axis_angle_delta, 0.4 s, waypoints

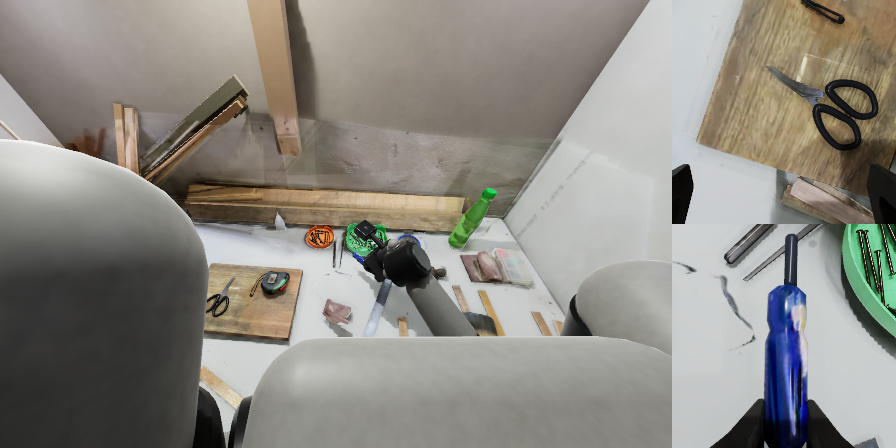R 419 -30 75, 37 34 -86, 68 -73 0, 18. L 382 425 167, 11 -41 -91, -97 -25 0, 83. Base. Camera 65 62 607, 70 0 -72, 0 -100 0

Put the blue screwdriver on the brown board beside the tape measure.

right position: -7.2 14.1 0.7; rotation: 0.01 0.00 1.00 24.2; gripper: 0.4
left position: 0.0 0.0 0.0; gripper: 8.4
base: 0.0 0.0 0.0
